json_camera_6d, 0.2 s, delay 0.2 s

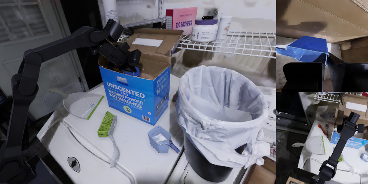R -19 -99 629, 65 42 63, 72 -9 -68, 1. Camera 487, -7 -82 -57
{"arm": {"position": [-0.019, -0.099, 0.629], "rotation": [0.227, -0.903, 0.365, 0.724, -0.094, -0.683], "gripper": 0.001}}

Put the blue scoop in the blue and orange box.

{"arm": {"position": [-0.018, -0.080, 0.658], "rotation": [0.137, -0.862, 0.488, 0.799, -0.195, -0.569], "gripper": 0.029}}
